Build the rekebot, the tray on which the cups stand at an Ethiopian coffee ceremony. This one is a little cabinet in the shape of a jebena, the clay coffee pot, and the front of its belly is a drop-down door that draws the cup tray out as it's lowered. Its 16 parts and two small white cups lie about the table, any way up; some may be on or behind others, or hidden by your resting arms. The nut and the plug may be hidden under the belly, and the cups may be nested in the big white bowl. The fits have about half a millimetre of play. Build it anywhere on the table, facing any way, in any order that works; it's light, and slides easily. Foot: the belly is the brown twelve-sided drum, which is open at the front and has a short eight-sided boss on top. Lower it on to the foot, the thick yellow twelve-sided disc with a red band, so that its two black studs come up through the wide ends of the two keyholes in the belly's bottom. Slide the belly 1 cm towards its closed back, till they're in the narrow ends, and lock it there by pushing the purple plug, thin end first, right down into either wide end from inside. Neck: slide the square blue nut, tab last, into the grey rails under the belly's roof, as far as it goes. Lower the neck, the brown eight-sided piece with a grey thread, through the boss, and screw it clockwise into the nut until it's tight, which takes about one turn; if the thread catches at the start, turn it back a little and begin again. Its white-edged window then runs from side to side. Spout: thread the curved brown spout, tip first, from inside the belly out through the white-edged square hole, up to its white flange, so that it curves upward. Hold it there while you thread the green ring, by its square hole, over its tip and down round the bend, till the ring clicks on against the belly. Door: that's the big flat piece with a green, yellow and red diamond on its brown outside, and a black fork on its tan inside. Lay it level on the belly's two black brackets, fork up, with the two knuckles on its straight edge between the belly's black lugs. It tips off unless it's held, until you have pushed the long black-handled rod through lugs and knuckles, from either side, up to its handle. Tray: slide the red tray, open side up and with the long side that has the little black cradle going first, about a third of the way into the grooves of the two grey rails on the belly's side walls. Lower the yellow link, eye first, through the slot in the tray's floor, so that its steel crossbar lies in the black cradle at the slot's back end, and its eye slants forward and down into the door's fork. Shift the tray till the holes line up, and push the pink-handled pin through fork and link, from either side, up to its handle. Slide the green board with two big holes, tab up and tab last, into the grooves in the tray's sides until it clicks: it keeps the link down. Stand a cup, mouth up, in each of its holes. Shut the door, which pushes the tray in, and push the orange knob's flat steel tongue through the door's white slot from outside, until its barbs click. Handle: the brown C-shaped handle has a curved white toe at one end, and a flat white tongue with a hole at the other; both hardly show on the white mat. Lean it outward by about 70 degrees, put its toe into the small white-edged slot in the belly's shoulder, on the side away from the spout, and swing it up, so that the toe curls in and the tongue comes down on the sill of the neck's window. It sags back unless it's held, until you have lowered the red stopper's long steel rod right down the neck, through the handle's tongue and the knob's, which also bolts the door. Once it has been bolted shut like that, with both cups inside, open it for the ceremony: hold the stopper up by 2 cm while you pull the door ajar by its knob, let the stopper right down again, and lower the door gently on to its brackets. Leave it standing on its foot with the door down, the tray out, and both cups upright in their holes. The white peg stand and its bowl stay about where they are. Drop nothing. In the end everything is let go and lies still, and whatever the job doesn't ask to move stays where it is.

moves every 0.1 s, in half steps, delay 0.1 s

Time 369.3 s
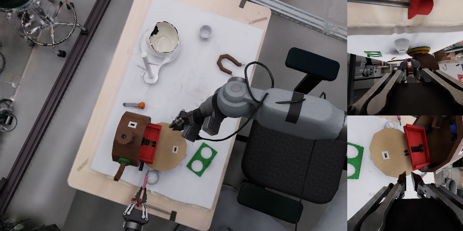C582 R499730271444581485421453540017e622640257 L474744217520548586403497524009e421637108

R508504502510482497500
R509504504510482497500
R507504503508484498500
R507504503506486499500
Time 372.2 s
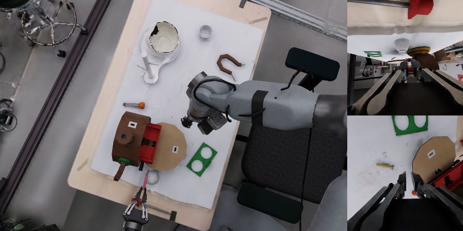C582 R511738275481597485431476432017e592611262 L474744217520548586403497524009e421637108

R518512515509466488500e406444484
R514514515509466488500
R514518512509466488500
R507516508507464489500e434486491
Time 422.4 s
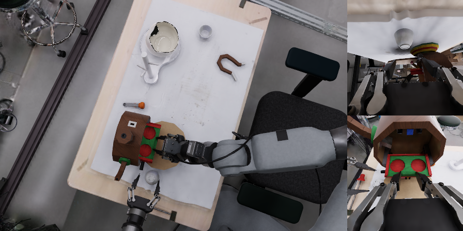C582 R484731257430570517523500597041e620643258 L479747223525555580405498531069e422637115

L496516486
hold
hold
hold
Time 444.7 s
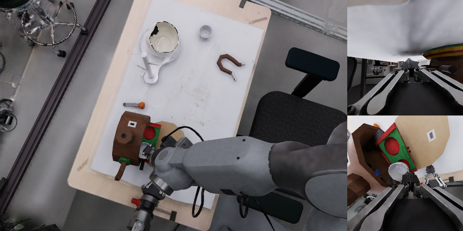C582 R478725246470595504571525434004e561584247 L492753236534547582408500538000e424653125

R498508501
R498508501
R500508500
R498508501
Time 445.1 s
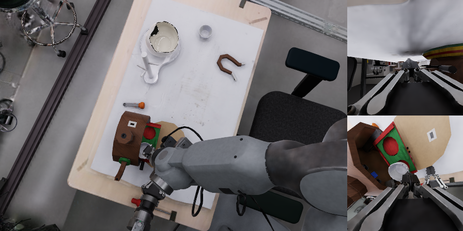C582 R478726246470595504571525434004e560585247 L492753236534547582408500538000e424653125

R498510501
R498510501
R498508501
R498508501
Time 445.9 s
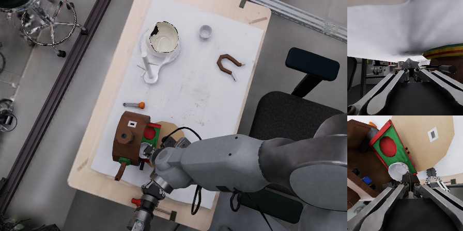C582 R478730246470595504571525434004e558587249 L492753236534547582408500538000e424653125

hold
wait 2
R500502500503500501514
R500502500503500501510
R503502498500500500507
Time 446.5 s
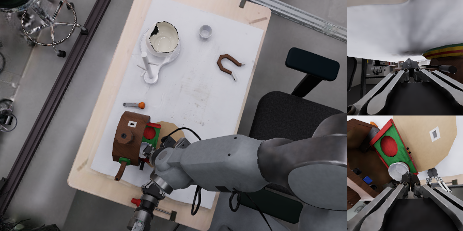C582 R478730246470595505571526435009e557587249 L492753236534547582408500538000e424653125

hold
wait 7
R503488501
R507478500
R509472499
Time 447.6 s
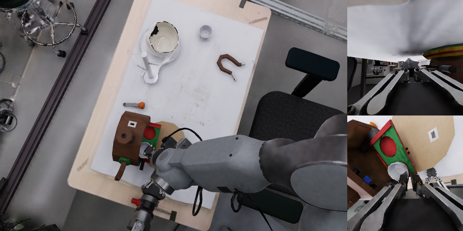C582 R478729246470595505571526434013e558586248 L492753236534547582408500538000e424653125

R509472499
R509472499
R504470500
R504470500
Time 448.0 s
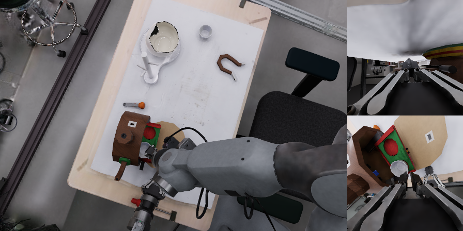C582 R480723246470595505571526434013e563583246 L492753236534547582408500538000e424653125

R503470501
R503470501
R501470502
R501470502
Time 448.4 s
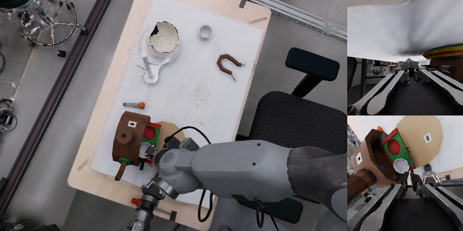C582 R480717246470595505571526435013e567580244 L492753236534547582408500538000e424653125

R501482502
R500494500
hold
hold
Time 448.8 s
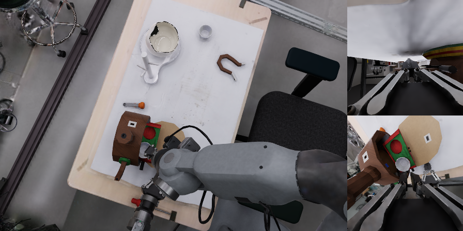C582 R480714246469595505571526435013e569579243 L492753236534547582408500538000e424653125

R506506522498504497500e500504504
R529524578494512494500e510518520
R561546643490520492500e524534535
R604564675490524487500e528542542
R624566666492524484500e527540537
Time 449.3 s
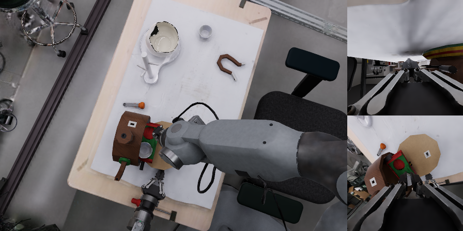C582 R489721264475597502567519428013e571583247 L492753236534547582408500538000e424653125

R601548612496516486500e517528525
R545520550500508496500e508512509
R507502512
hold
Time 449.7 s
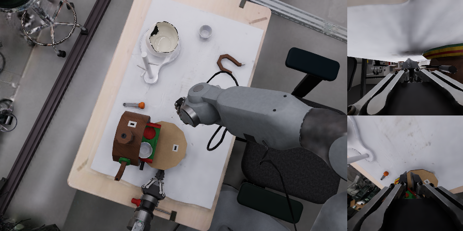C582 R505729282482598501561512421013e575588252 L492753236534547582408500538000e424653125

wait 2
R497502511e497502502
R496508540505498501500e492512510
R495518580510496501500e484524519
R498526616513496502500e479538527
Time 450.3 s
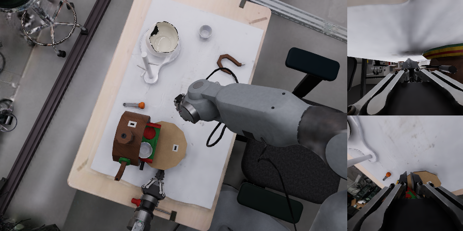C582 R504730287481598503562515423013e574590253 L492753236534547582408500538000e424653125

R510534646517496501500e476548533
R524538666519494500500e475558536
R544542679521492496500e476566538
R565540683523492491500e478570537
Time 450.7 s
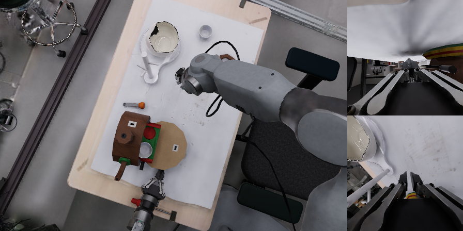C582 R507737316479597513566524429013e569600259 L492753236534547582408500538000e424653125

R581538675522490486500e483572534
R593532664523488484500e487572529
R599526643520490483500e491568524
R595516622517490482500e494562520
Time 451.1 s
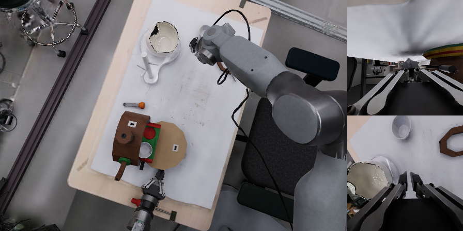C582 R523744349486595526575527439013e566613266 L492753236534547582408500538000e424653125

R588510599515492482500e498552515
R568504573511494487500e497540511
R539502542505496492500e499526505
R519500519e499512503
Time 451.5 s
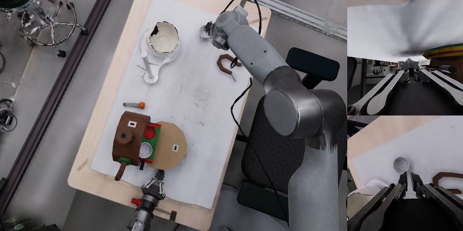C582 R538746367494594534581524446013e565622268 L492753236534547582408500538000e424653125

R506500506
hold
hold
hold
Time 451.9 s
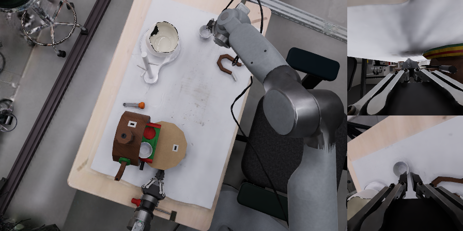C582 R539746368495594534581524447013e565624269 L492753236534547582408500538000e424653125

hold
R501508502
R500514504
R500518504
R499514505e512518504
R498510504e516514504
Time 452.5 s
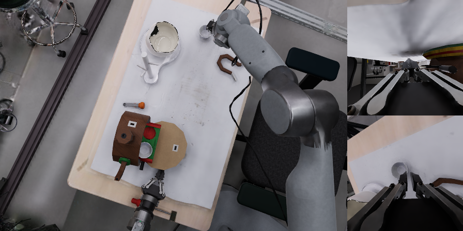C582 R540749369496594534582523447013e565626269 L492753236534547582408500538000e424653125

R498508504
R498510504
R500510504
R499508505
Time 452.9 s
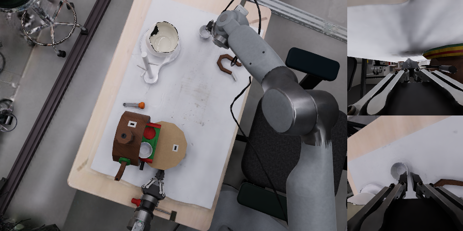C582 R540751370495594534581523447013e566629270 L492753236534547582408500538000e424653125

R496508505
R496508505
R497504502
R497504502
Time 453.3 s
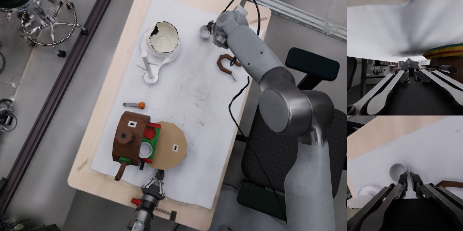C582 R540753370496594534581523446013e566631270 L492753236534547582408500538000e424653125

R495506503
R495508503
R495508503
R496508505
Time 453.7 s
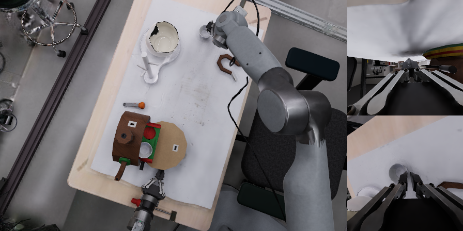C582 R540754371496594534581523446013e565633270 L492753236534547582408500538000e424653125

R496508505
R497504502
R496502500500500500486
R496500500500500500486
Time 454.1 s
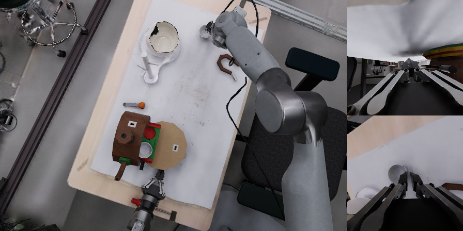C582 R540755371496594534581523446010e564634270 L492753236534547582408500538000e424653125

R496500500500500500493
hold
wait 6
R500488500
R500476500
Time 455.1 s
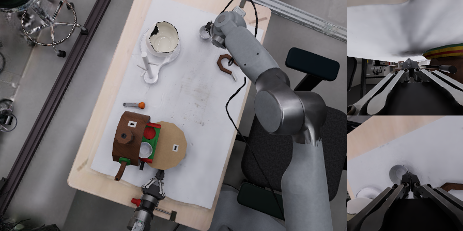C582 R539755371496594534581523446004e564634270 L492753236534547582408500538000e424653125

R501468502
R505470501
R505480501
R504492500
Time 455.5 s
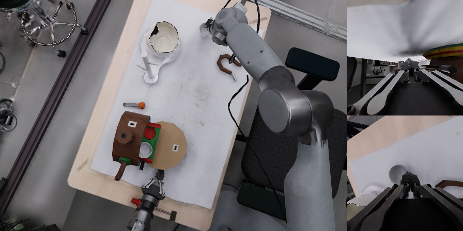C582 R539749371495594534581523447004e565630270 L492753236534547582408500538000e424653125

R504500500
R504502500
R504500500
R504500500
R505500501
R505500501
R505500501
R505500501
R505500501
R505500501
hold
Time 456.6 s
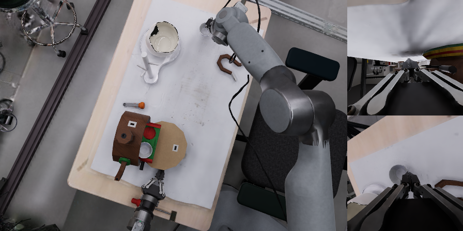C582 R539749371495594534581523447004e566630270 L492753236534547582408500538000e424653125

hold
R494496494501502502496e502490499
R476484480500512504496e501472495
R454470451495524508496e501450490
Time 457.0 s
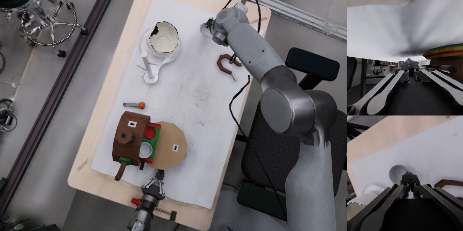C582 R539748371496594535580524444004e566627270 L492753236534547582408500538000e424653125

R434456418490532511496e503430482
R429446387487534510496e509414476
R440442359483536506496e515410470
R454442340479534504496e520414467
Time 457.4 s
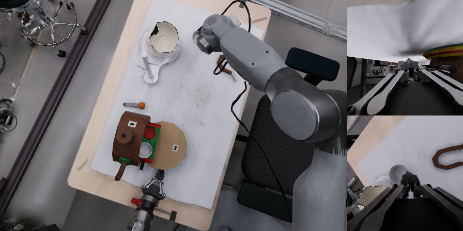C582 R529739353499596529561524424004e567614266 L492753236534547582408500538000e424653125

R469446346479528501496e524426467
R483456368480522498496e520444471
R490472415487512498496e512466481
R495488465e505486492
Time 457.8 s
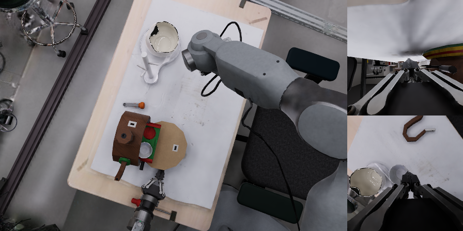C582 R523729326503599516544513411004e571601260 L492753236534547582408500538000e424653125

R501498490
hold
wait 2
R492500491500496500496e497498499
R473496467502488499496e496490493
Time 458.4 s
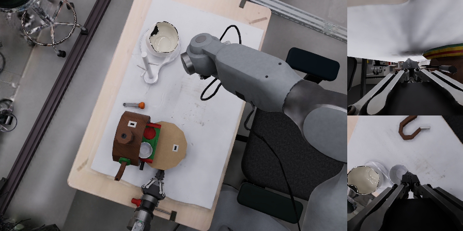C582 R523728323504599515544512411004e572598259 L492753236534547582408500538000e424653125

R446490434503474498496e494478487
R422484402506460499496e493468481
R411480376507452500496e494462475
R413476357510446501496e496458470
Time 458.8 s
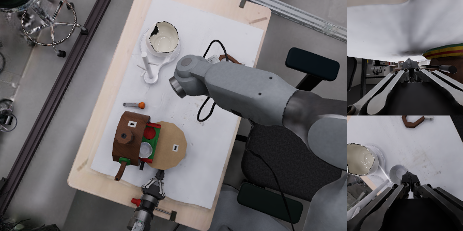C582 R512726310501598520561515422004e571594256 L492753236534547582408500538000e424653125

R421470347513442502496e498456466
R435470343513440502496e500458465
R449472351513444502496e501462467
R466476366511450503496e501468471
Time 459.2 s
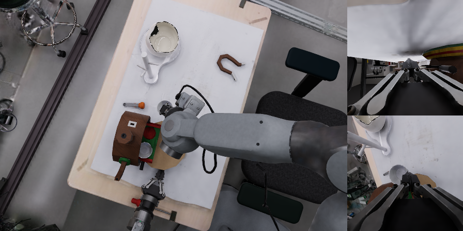C582 R497720281490595529586522455004e571586250 L492753236534547582408500538000e424653125

R479482396508460502496e502474476
R491490435505476501496e501484486
R496496474503492501496e499494494
R499498494
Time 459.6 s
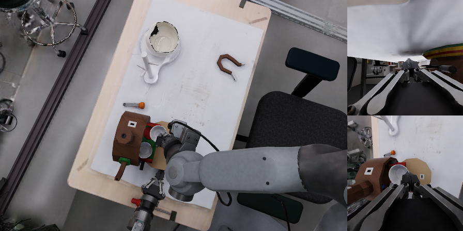C582 R493717264482594531594525477004e571582246 L492753236534547582408500538000e424653125

hold
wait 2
R491504501
R485508502
R483510503
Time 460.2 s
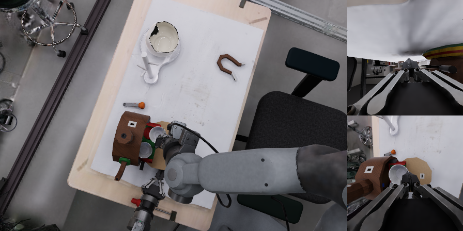C582 R492717263482593531594525477004e570582246 L492753236534547582408500538000e424653125

R484508505
R486508504e476494491
R488506503e474492488
R493506504
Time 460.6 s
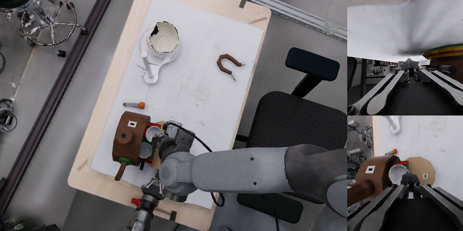C582 R489718264482593531594526477004e566582246 L492753236534547582408500538000e424653125

R493506504
R492506502
R489504502
R489506502e480494491
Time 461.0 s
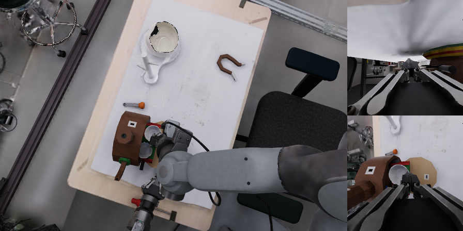C582 R488719265482593531594525477004e563582245 L492753236534547582408500538000e424653125

R489506502e479494489
R493506504
R492506502
R491506501
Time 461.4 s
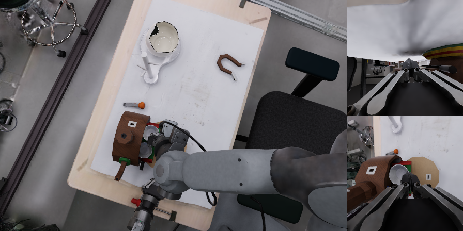C582 R486721265482593531594525477004e560582244 L492753236534547582408500538000e424653125

R489504502
R489504502
R489504502e483496492
R494504501e486496492
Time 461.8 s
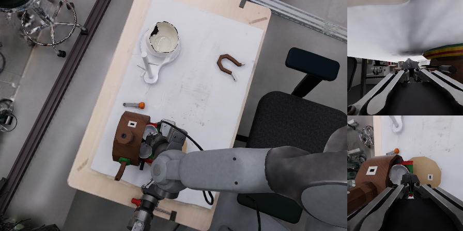C582 R485721265482593531594525477004e558582244 L492753236534547582408500538000e424653125

hold
hold
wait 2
R499506503499498498496
R499512503500498496496
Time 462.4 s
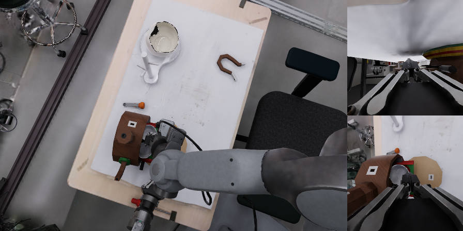C582 R484722265482593531594525477004e557582243 L492753236534547582408500538000e424653125

R502510503
R501510502
R500512500
R500512500
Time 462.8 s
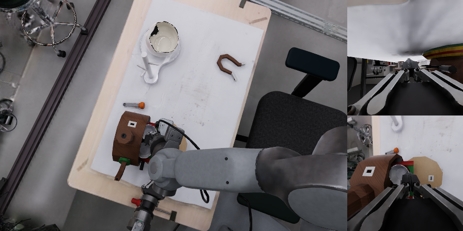C582 R484724266484594531595524478004e555583244 L492753236534547582408500538000e424653125

R498510501
R498508501
R498506501
R500506500e489498493
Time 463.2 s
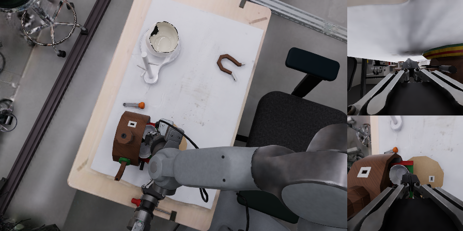C582 R484726266484594530595523478004e553584245 L492753236534547582408500538000e424653125

R498508501e486498492
R500510500
R500510500
R502506499
